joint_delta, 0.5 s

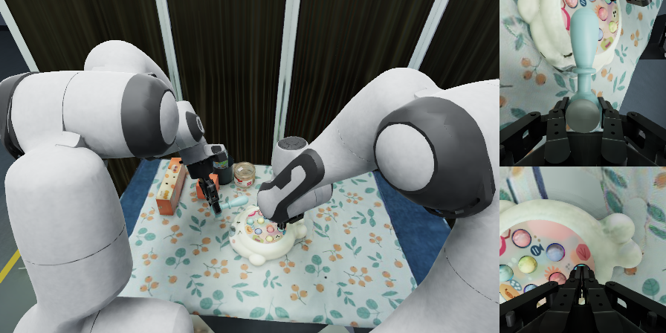R joints 19 9 6 -146 -4 155 -3, 411 -60 72, 0 -2 -100, -24 -97 1, 2. L joints -1 18 -2 -123 -21 109 27, 431 153 122, -49 -34 -80, -71 -37 59, 34. Camera -134 37 822, 73 1 -68, 3 -100 1

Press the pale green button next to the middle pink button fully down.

R496519503499512522494499 L535505498480337423400466
